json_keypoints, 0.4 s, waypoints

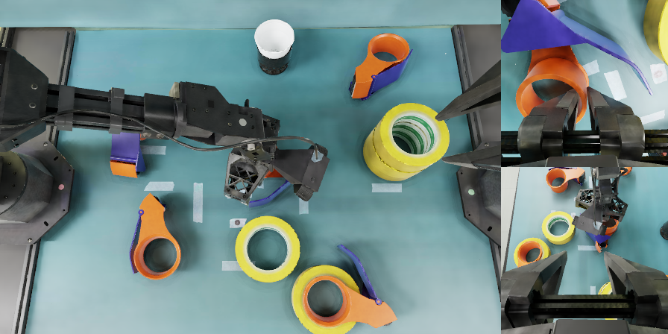R -2 -204 336, -1 73 -69, 100 0 -2, 43. L 41 17 39, -1 1 -100, -93 37 1, 6. Camera -135 -4 679, 28 4 -96, 1 -100 -4
{"right": {"points": [-0.7, -291.3, 418.8, -33.8, -204.2, 336.8, 29.0, -204.0, 335.8]}, "left": {"points": [42.2, 16.0, 158.9, 29.4, 21.6, 39.0, 53.2, 12.1, 38.8]}}

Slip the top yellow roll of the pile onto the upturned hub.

{"right": {"points": [-1.1, -286.6, 416.2, -34.7, -202.0, 331.8, 29.0, -201.3, 331.2]}, "left": {"points": [44.9, 19.0, 160.1, 23.6, 27.6, 40.2, 65.1, 11.6, 40.0]}}
